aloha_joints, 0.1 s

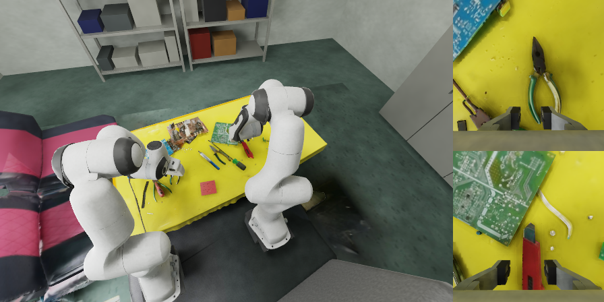R joints -23 23 8 -139 -9 162 42, 474 -393 60, 1 1 -100, -8 -100 -1, 43. L joints -10 23 -8 -143 11 165 48, 429 118 47, -1 0 -100, -52 -85 0, 26. Camera -220 34 1056, 54 -23 -81, -40 -92 0
[-0.180, 0.397, -0.143, -2.493, 0.193, 2.874, 0.839, 0.34, -0.408, 0.408, 0.146, -2.418, -0.151, 2.823, 0.737, 0.55]

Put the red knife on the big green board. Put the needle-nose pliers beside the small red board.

[-0.218, 0.463, -0.108, -2.450, 0.215, 2.902, 0.826, 0.36, -0.386, 0.492, 0.121, -2.342, -0.173, 2.825, 0.743, 0.54]
